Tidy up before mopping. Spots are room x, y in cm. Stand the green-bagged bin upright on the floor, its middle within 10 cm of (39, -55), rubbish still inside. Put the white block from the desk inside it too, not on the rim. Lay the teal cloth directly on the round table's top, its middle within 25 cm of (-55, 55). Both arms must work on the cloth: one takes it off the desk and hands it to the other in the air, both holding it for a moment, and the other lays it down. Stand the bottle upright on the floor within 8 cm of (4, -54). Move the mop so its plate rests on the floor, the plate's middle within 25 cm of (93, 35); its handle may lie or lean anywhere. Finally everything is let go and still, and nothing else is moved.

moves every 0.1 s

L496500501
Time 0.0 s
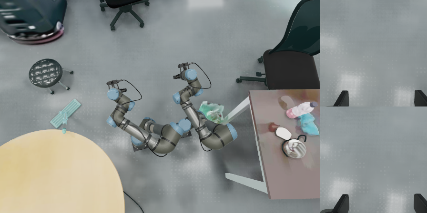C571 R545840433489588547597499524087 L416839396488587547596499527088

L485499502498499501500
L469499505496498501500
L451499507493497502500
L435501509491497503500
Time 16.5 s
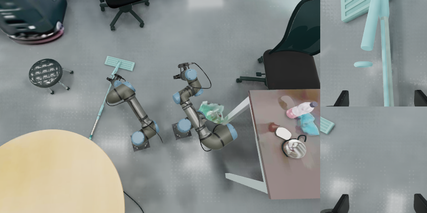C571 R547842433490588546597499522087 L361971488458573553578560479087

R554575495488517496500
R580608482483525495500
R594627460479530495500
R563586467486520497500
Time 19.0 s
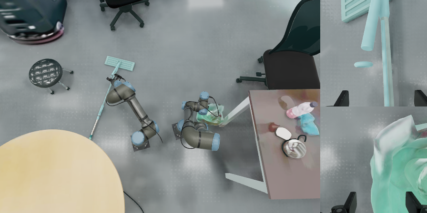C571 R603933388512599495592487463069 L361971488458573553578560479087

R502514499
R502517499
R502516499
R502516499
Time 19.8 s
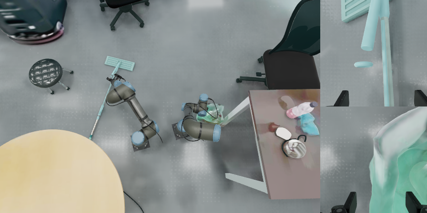C571 R605943388512599495592487464069 L361971488458573553578560479087

R500500500500500500460
R500500500500500500460
R500500500500500500460
R500500500500500500462
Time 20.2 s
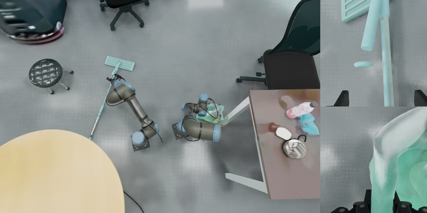C571 R605943388512599495592487464028 L361971488458573553578560479087

R500500500500500500471
R500500500500500500481
R500500500500500500490
R500500500500500500490
R500500500500500500490
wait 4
R500494500
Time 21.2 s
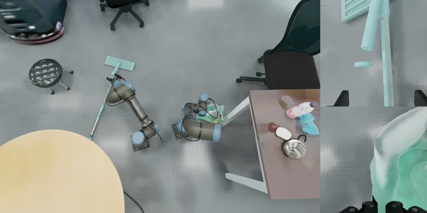C571 R605943388512599495592487464010 L361971488458573553578560479087

R500488500
R500482501
R500482501
R500482502
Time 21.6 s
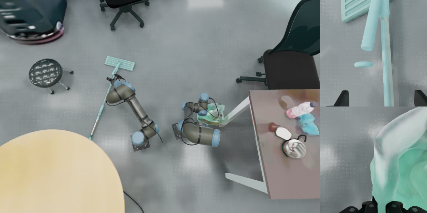C571 R605938387512599494592487464010 L361971488458573553578560479087

R501483502
R501485502
R500491501
R500496501
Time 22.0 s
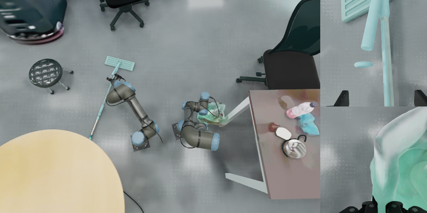C571 R605933387512599494592487464010 L361971488458573553578560479087

hold
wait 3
R501497507
R502492523500497500490
R503486548500494500490
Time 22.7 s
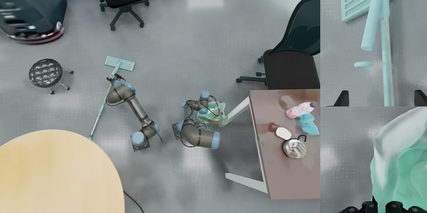C571 R605931393512599495593487465010 L361971488458573553578560479087

R502483572500490500490
R501485592501489500490
R498491604501487500490
R494500611500487500490
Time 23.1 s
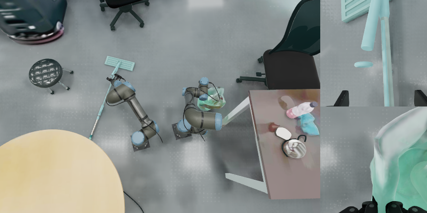C571 R604926426512599497597487479010 L361971488458573553578560479087

R490508610500487500490
R487516603500488500490
R487520588500489500490
R487520568500491500490
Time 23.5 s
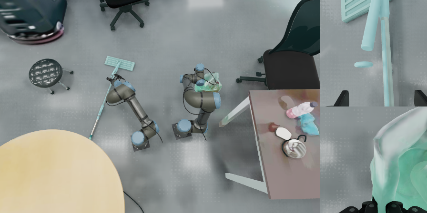C571 R599932461513599499599487493010 L361971488458573553578560479087

R491514542500494500490
R495507518
R499502505
hold
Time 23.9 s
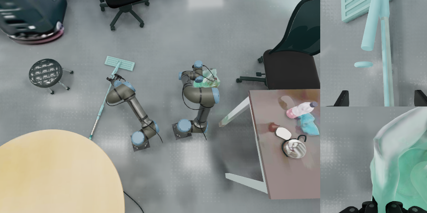C571 R597934469513599500599487497010 L361971488458573553578560479087

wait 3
R500506500
R500512500
R500517500
R500518499
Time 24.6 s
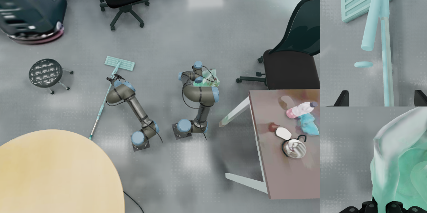C571 R597938469513599500599487497010 L361971488458573553578560479087

R500516499
R500511499
R500505499500500500540
R500501499500500500540
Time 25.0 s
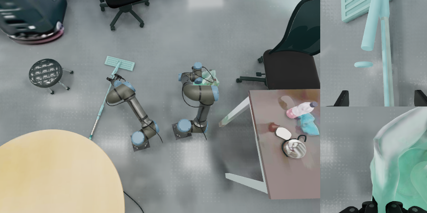C571 R597941469513599500599487497010 L361971488458573553578560479087

R499501498500500500540
R499500498499500500539
R500500499500500500528
R500499500500501500515
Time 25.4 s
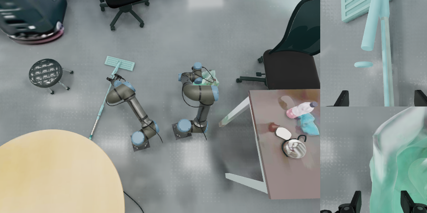C571 R597942469513599499599487497057 L361971488458573553578560479087

hold
hold
hold
hold
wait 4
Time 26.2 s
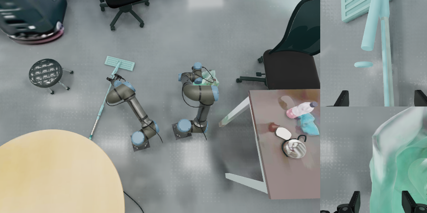C571 R597941469513599499599487497060 L361971488458573553578560479087

R499494500500500500527
R498488500500500500527
R498484500500500500527
R498484501500500499514
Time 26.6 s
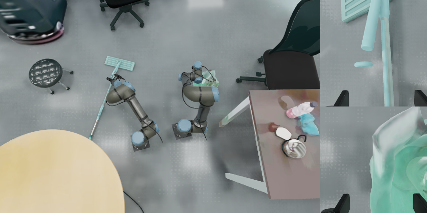C571 R596938469513599499599487496086 L361971488458573553578560479087

R498484501
R497483501
R498483501
R498484501
